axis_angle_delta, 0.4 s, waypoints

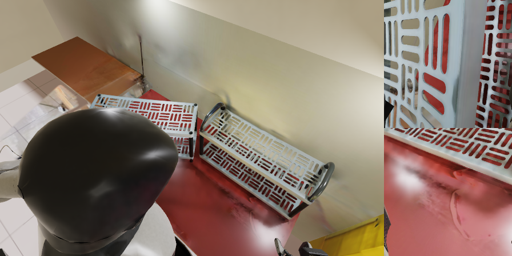R 382 -390 276, 73 61 -29, 58 -79 -21, 101. L 367 375 293, 87 -13 -48, -49 -41 -77, 99. Camera 61 -206 1111, 45 39 -80, 65 -76 0

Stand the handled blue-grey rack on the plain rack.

right position: 7.7 -2.1 5.1; rotation: 0.29 0.91 -0.30 20.7; gripper: 10.0
left position: 6.7 -5.2 4.8; rotation: -0.73 0.68 0.12 26.3; gripper: 10.0
